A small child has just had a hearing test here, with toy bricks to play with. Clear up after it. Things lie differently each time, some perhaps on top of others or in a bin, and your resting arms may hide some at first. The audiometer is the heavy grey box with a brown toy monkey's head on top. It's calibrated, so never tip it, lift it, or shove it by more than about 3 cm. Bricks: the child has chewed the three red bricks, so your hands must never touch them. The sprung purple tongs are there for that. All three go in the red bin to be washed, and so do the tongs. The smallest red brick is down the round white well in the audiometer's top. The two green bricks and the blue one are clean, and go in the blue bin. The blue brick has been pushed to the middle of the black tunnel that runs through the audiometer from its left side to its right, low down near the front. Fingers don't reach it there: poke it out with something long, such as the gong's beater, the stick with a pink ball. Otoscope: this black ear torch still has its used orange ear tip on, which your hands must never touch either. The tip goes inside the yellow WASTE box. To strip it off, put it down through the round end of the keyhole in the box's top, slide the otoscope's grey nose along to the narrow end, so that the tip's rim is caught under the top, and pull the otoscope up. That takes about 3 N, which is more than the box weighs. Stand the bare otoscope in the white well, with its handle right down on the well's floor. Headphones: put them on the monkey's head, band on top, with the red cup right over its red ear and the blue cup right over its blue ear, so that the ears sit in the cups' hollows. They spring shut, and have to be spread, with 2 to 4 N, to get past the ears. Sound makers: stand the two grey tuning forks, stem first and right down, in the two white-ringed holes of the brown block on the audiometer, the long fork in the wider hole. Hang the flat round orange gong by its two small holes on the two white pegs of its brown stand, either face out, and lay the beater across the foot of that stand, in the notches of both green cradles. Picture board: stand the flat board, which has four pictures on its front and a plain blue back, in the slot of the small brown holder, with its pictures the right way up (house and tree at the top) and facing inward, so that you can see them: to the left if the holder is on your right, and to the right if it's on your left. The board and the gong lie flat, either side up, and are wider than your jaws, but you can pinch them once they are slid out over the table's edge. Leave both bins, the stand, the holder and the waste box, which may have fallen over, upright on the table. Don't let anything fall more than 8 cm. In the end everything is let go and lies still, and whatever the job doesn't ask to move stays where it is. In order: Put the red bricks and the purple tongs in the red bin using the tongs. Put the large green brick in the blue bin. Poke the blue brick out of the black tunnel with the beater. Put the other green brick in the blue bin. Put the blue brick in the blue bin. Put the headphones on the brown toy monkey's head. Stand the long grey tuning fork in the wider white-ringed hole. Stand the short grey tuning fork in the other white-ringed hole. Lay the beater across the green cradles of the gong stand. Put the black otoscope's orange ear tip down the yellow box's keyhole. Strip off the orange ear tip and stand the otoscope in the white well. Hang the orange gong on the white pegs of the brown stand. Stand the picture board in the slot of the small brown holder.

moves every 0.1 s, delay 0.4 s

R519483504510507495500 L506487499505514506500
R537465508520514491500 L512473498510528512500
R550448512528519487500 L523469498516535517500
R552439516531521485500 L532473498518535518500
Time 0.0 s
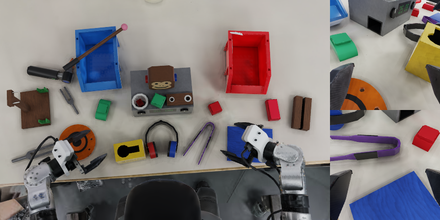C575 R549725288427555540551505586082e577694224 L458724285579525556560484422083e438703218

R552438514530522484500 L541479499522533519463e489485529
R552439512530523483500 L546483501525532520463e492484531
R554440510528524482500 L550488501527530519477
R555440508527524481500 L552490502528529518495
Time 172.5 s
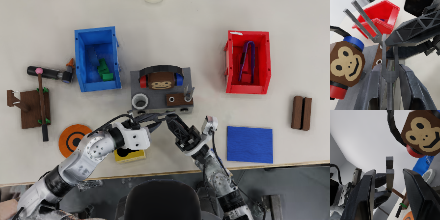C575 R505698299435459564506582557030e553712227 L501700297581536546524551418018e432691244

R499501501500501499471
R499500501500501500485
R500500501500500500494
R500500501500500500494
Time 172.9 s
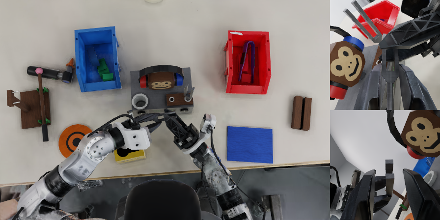C575 R504697300435460565506582557023e553712228 L501700297581536546524551418018e432691244

R500500500500500500494
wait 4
L501500499500501500520
L501500499500500500520
L500500500500500500513
hold
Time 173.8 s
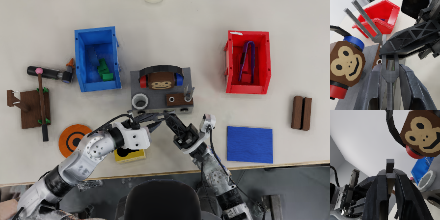C575 R504698300435460565507582557007e553712228 L501700297581536547524551418018e432691244

hold
hold
hold
L493497496
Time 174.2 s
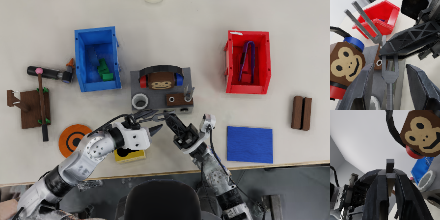C575 R504698300435460565507582557007e553712228 L501700297581536546524552418037e432691243

L487495492
L485492490
L492490493
L494491495
L494493495
L493495495
L494494496
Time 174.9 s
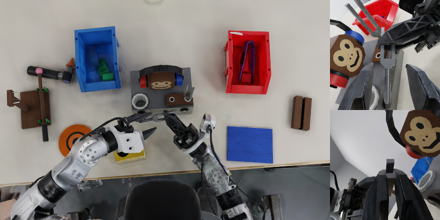C575 R504698300435460565507582557007e553712228 L497700294580537547524551418037e429689240

L494494496
L493494495
L494495495
L497496497
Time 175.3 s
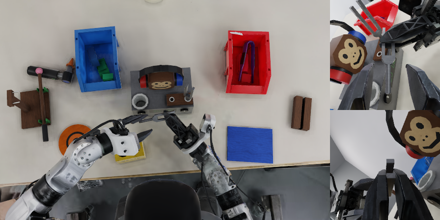C575 R504698300435460565507582557007e553712228 L494698293580537547524551418037e428687237

L499497499
hold
hold
hold
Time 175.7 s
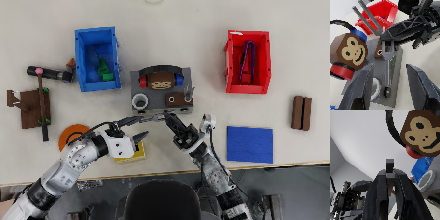C575 R504698300435460565507582557007e553712228 L492697292581536547524552418037e427685234

R500495508499502484494 L476497502500493500500
R500490515497504468494 L452495505501486499500
R499486516498505461494 L437490508503480499500
R503486516499508463494 L434482511507479499500
R505490515499509467494 L433481510508478500500
R506492514499509470494 L431483508508477500500
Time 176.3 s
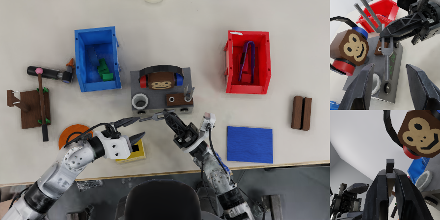C575 R503697301432469566516582555007e554711230 L487698291578538550528550418037e426684231

R507493513499508474494 L430486506507476502500
R508494512500508476494 L430488504506476503500
R509496511500508478494 L430489502505476503500
R509497511500508478494 L429491500504476502500
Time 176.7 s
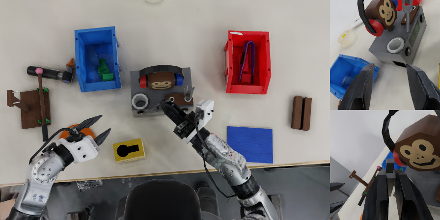C575 R503693306430501571554566552007e562706240 L465695293564534569549552430037e426682217

R508498510500507478494 L429491499504475502500
R508500510500507477494 L428492498504475502500
R510503510499507477494 L452495498502483502500
R511506511499508477494 L475499498500491501500
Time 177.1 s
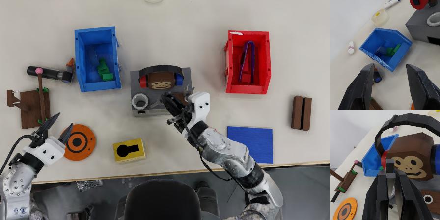C575 R504691309439520577575546547007e564700249 L442691294541530586565557450037e428684210

R512508512498508476494 L492500498500497501500
R512508512498508476494 L494501499
R510505510499506485494 L495502499
R508503507499504493494 L496501499
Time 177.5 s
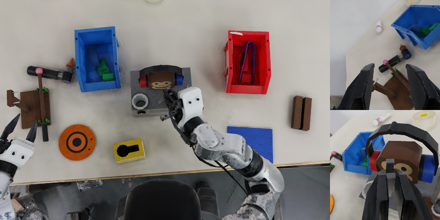C575 R505690312451534581587524543007e563694257 L422688294519527594573560468037e429685208

R506500505500503499494 L498501499
R505497505
R505496505
R505496505
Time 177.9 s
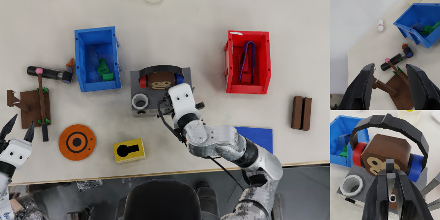C575 R507692314465545582593503538007e561689263 L421688294518527595574560470037e429685208

R504496505
R504495504
R503496503
R501498501
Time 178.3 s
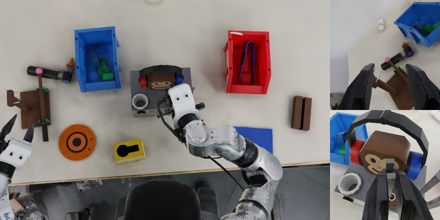C575 R507693314466546582593502537007e561689263 L421689294517527595574560470037e429685208

hold
hold
R502502500501500499495
R503505500503500499494
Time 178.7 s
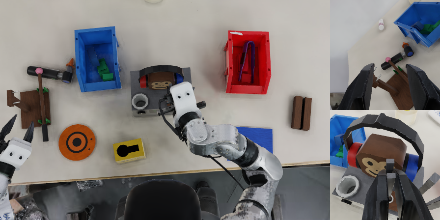C575 R508692315467545583593503536007e561689263 L421689294517527595574560470037e429685208

R503504500503500499494
hold
hold
hold
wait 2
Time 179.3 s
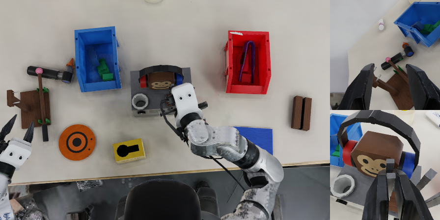C575 R509693315468544584594501535007e562690262 L421689294517527595574560470037e429685208

hold
hold
R499502500
hold
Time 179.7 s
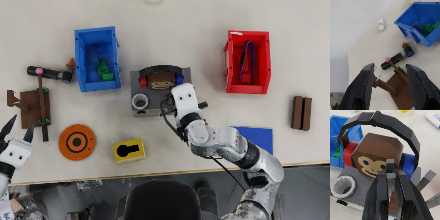C575 R509693315468543584594501535007e562690262 L421689294517527595574560470037e429685208

hold
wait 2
R500501500502500501494
R499502501503500502494
R499501501503500501494
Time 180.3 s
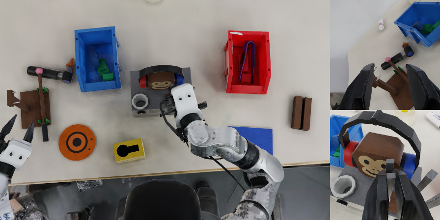C575 R509693315468543584593501536007e562690262 L421689294517527595574560470037e429685208

R498499500
hold
R499499499
hold
hold
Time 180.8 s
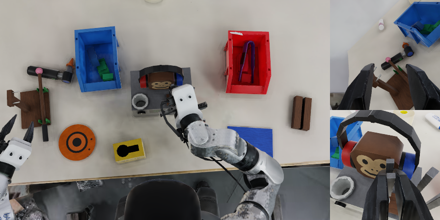C575 R509694315468541585594501535007e562691261 L421689294517527595574560470037e429685208

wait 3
R499501500
R499502500
R499503500
R499504500
R500504500
R500504500
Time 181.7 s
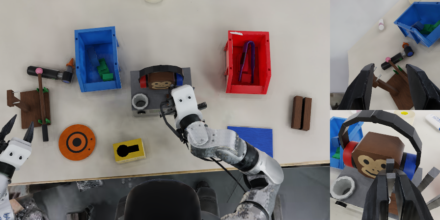C575 R509694315467540585594501535007e562691261 L421689294517527595574560470037e429685208

R500506500
R500509500
R500508500
R500511499
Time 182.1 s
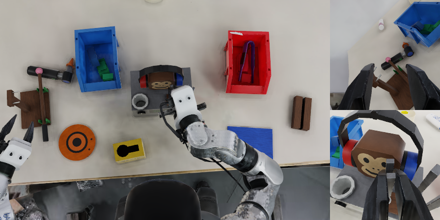C575 R509695315467540586594501535007e562692260 L421689294517527595574560470037e429685208

R500500500500500500494
hold
hold
hold
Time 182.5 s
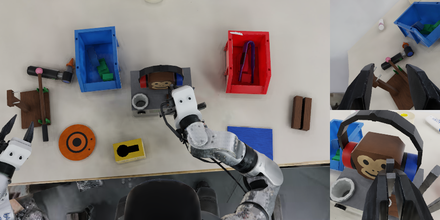C575 R509695316467538587594502535007e562693260 L421689294517527595574560470037e429685208

R500499498498500498494
R501497497497500497494
R501497497
R501497500
R502497501
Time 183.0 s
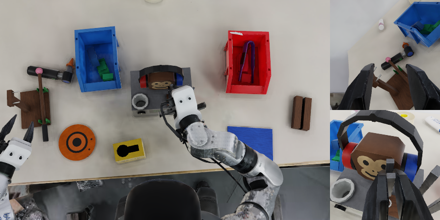C575 R509695316467538587594501535007e562693260 L421689294517527595574560470037e429685208

R501497502
R501497502
R501497502
R501498501
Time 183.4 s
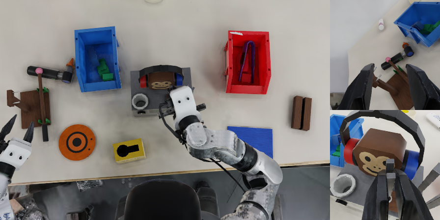C575 R508695314468541585593500536007e561692261 L421689294517527595574560470037e429685208

R501499501
hold
hold
R501499501
R502498502501500501494
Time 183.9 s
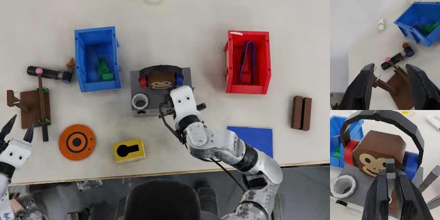C575 R508694315468541585594500535007e562692261 L421689294517527595574560470037e429685208

R502498501
hold
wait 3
R499500500
R498501500
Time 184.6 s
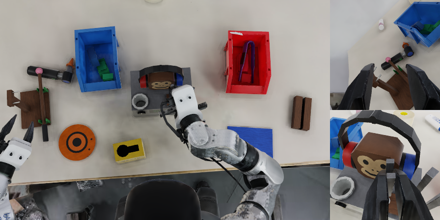C575 R509694315467540586594501535007e562691261 L421689294517527595574560470037e429685208

hold
R498501500
R498502499
R498502499
R499502499
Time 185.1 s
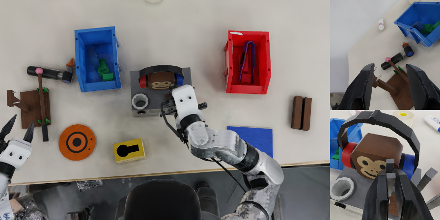C575 R509694315468539586594500535007e562691261 L421689294517527595574560470037e429685208

R499502500
hold
hold
hold
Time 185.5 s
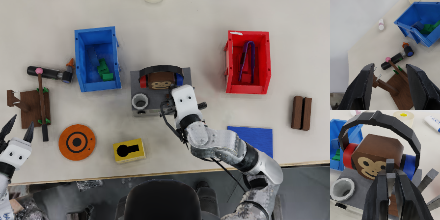C575 R509693315468539586594501535007e562692261 L421689294517527595574560470037e429685208

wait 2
R500501500502500501494
R500502500
R500502500
R499501499
R499503499
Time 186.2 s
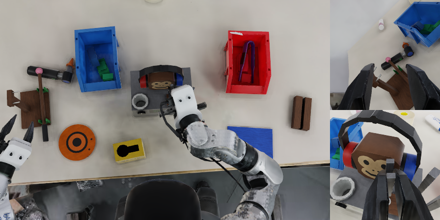C575 R509694315467540586594501535007e562692261 L421689294517527595574560470037e429685208

R499504499
R499506498
R500509498
R500512498
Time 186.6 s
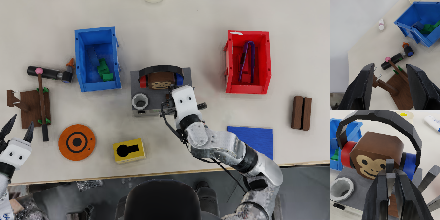C575 R509695316468538587594501535007e562693260 L421689294517527595574560470037e429685208

R500500500500500500494
R500500500500500500494
hold
hold
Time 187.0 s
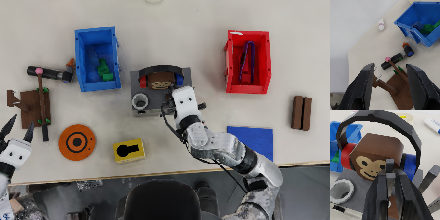C575 R509695316467535588594502534007e562693259 L421689294517527595574560470037e429685208

hold
R501500498497500499494
R501499496496500498494
R500498496496500498494
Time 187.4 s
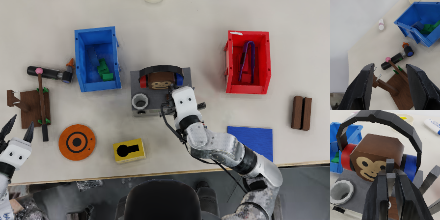C575 R509695316467535588594501534007e562693259 L421689294517527595574560470037e429685208

R501498499
hold
R501498501
R501498501
R501498501
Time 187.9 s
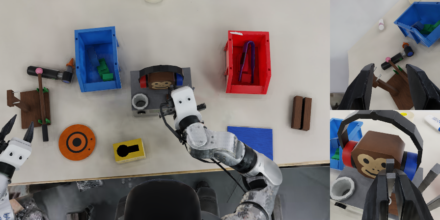C575 R509695315468539586594501535007e562693260 L421689294517527595574560470037e429685208

R501498501
R501498501
hold
hold
hold
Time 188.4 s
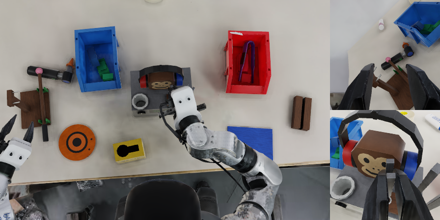C575 R509695315468539586594501535007e561693260 L421689294517527595574560470037e429685208

hold
R500501500
R500502500501500500494
R500503500
R500504500
R499504499
R498505499
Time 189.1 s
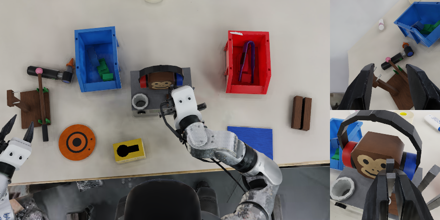C575 R509695315468539586594501534007e561692260 L421689294517527595574560470037e429685208

R498508498
R498511498
R498511497
R500500500500500500494
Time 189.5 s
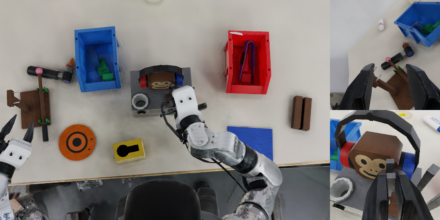C575 R509695316468538587594501534007e562693259 L421689294517527595574560470037e429685208

hold
hold
hold
hold
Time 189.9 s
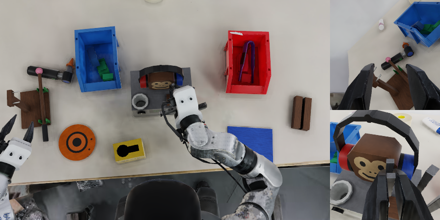C575 R509695316468536588594502533007e562694259 L421689294517527595574560470037e429685208

R500503500
R500504500
R500506500
R500506500
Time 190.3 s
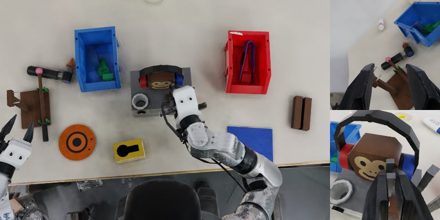C575 R509695316468536588594502533007e562693259 L421689294517527595574560470037e429685208

R500506500
R500506499
R500507499
R499507498
R499507498
R499506498
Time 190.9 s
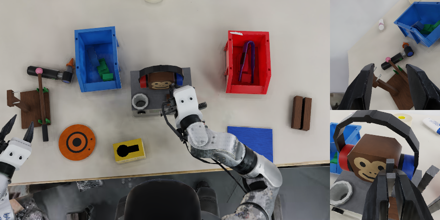C575 R509695316468535588594502533007e562694259 L421689294517527595574560470037e429685208

R499506498
R499506497
R499506497
R499505497
